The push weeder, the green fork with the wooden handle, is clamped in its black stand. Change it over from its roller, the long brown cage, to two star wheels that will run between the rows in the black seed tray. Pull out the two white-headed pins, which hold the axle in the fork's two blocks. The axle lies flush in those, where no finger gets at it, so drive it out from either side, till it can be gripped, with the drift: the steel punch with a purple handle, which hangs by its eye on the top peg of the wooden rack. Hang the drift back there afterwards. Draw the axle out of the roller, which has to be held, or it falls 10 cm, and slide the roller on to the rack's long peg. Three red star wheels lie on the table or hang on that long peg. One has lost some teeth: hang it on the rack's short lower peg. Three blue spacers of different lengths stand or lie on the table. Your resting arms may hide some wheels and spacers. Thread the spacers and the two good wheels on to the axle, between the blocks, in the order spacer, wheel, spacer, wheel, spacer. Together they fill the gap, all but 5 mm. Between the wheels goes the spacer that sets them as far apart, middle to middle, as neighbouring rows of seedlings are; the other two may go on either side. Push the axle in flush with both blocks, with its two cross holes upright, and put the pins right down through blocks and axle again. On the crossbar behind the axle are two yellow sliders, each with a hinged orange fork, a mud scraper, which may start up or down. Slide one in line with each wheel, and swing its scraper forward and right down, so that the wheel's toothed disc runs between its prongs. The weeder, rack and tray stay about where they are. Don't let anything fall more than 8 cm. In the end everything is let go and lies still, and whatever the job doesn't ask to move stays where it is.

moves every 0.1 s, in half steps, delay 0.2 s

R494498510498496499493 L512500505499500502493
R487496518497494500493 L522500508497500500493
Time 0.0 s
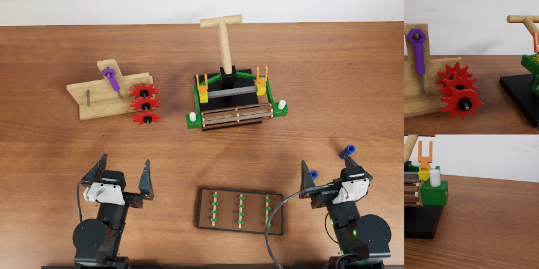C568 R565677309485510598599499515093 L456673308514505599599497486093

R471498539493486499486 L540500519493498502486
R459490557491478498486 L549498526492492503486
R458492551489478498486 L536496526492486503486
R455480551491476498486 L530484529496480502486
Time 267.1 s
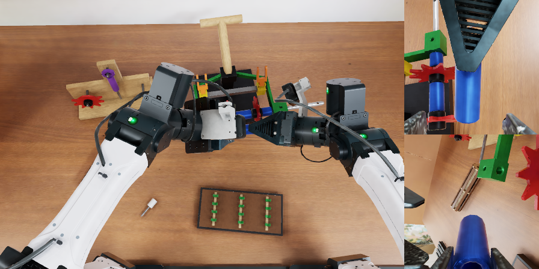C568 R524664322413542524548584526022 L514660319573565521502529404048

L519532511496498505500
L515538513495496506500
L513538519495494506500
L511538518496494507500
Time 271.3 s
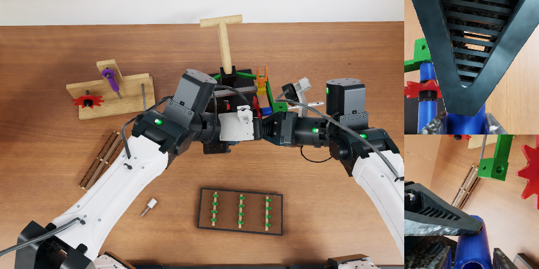C568 R524664322413542524548584525029 L522668322573566521503528404022

L500494500
L502494501
R509502502 L502494501
R516498503 L502494501
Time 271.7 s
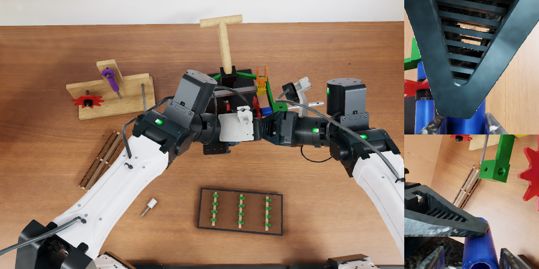C568 R524664322412542525547584527034 L522669322572566521503527404022

R533488499 L500494500
R547474498 L500494500
R560456504507502501508 L500494500
R566444510513502501508 L500494500
R565452517510508501500 L500494500
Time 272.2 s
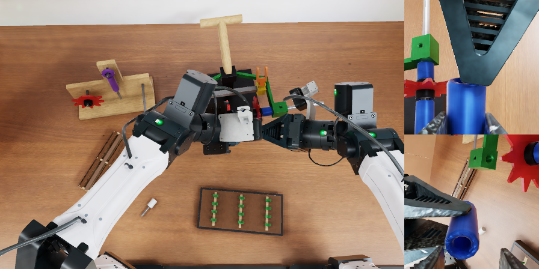C568 R530665320413545523549585518036 L522669321572566521503527404022

R561464524504514501500 L500494500
R553486528494522500500 L500494500
R547500531486528501500 L500494500
R543508532477534502500 L496494505500498503490
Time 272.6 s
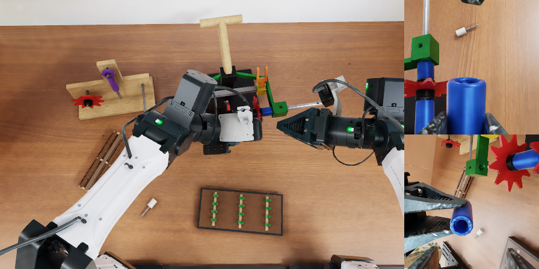C568 R540660321415545529550586513041 L522669321572566521503527404022

R548516534470538501500 L492494509502496507490
R551522533466544500500 L479492524507490517490
R555528534463546500500 L470486540510484525490
R553530533463548500500 L466482555516480533490
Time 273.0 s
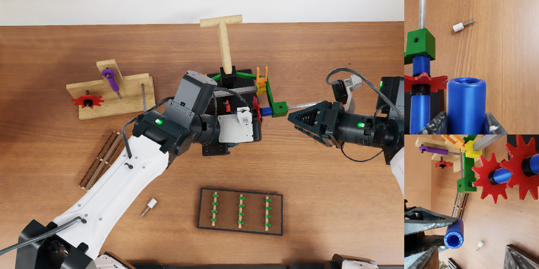C568 R546660325420547537550587499041 L520670321570568520503525403022

R555534532462548501500 L462484562519478536490
R555536532462548501500 L453488566520476541490
R559540533459550501500 L449490567520474544490
R559540533459550501500 L449490567520474541490
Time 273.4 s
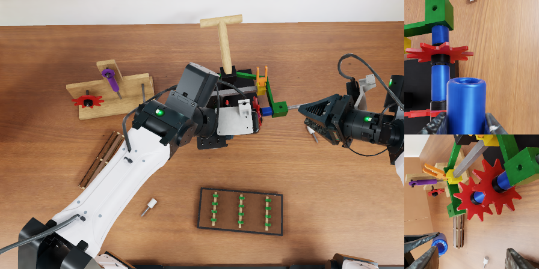C568 R553663329429553546547585476041 L515669326556578529508529405022

R561540537460550500500 L453492563518476540490
R559532538464548498500 L462504549516482533490
R562526541467548498500 L473516540515486526490
R564522542467550498500 L485526527510492516490
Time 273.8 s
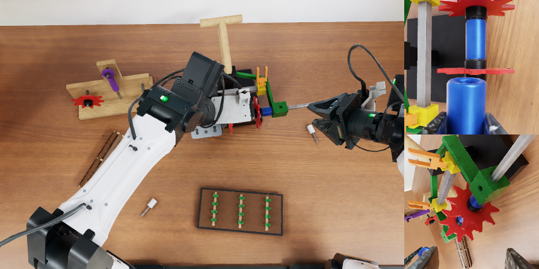C568 R559668332438561549539578451041 L507670334535585539513537408022

R565524541466550500500 L493538518506496511490
R552518529474538499500 L495538506501500508490
R547520528476536497500 L496540499498500509490
R544520528479534497500 L498534499499500507490
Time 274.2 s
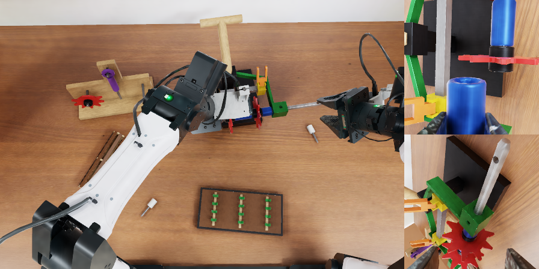C568 R567672337450570551525569432041 L504673338527585545514543411022

R542518528481530497500 L498532499
R534522525484524497500 L498526499
R527518524487520497500 L500520500
R523518525490518496500 L500520500
